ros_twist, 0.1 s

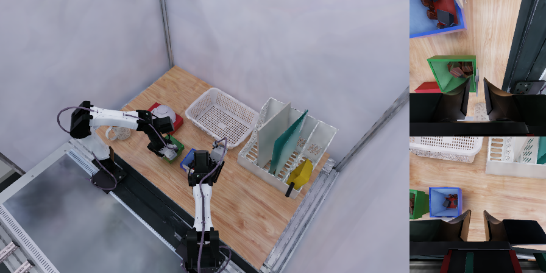R 266 -154 158, 74 9 -67, 12 -99 -1, 31. L 201 119 105, -1 -33 -94, -100 4 0, 29. Camera -169 -454 1235, 43 35 -84, 63 -78 0

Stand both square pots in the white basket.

right_twist: {linear: {x: 0.000, y: 0.000, z: 0.000}, angular: {x: 0.00, y: 0.00, z: 0.00}}
right_gripper: {position: 0.030}
left_twist: {linear: {x: 0.001, y: 0.002, z: 0.071}, angular: {x: 0.00, y: 0.00, z: 0.00}}
left_gripper: {position: 0.029}
